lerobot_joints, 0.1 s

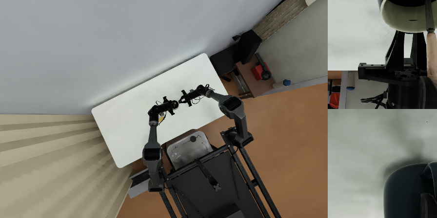R joints 6 147 -84 63 46 44, 411 -115 58, 1 65 -76, -100 1 0, 14. L joints -23 140 -102 -54 50 -80, 414 -46 162, -2 -70 -71, 100 -2 -1, 11. Camera 368 68 1048, 5 -3 -100, -46 -89 0
{"right_j1.pos": 5.7, "right_j2.pos": 146.7, "right_j3.pos": -83.5, "right_j4.pos": 62.7, "right_j5.pos": 46.3, "right_j6.pos": 44.5, "right_grip.pos": 14, "left_j1.pos": -23.2, "left_j2.pos": 139.9, "left_j3.pos": -102.4, "left_j4.pos": -53.8, "left_j5.pos": 50.1, "left_j6.pos": -79.8, "left_grip.pos": 12}

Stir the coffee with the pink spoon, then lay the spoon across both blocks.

{"right_j1.pos": 5.7, "right_j2.pos": 146.7, "right_j3.pos": -83.5, "right_j4.pos": 62.7, "right_j5.pos": 46.3, "right_j6.pos": 44.5, "right_grip.pos": 0, "left_j1.pos": -23.1, "left_j2.pos": 140.0, "left_j3.pos": -102.2, "left_j4.pos": -54.4, "left_j5.pos": 49.4, "left_j6.pos": -78.9, "left_grip.pos": 0}
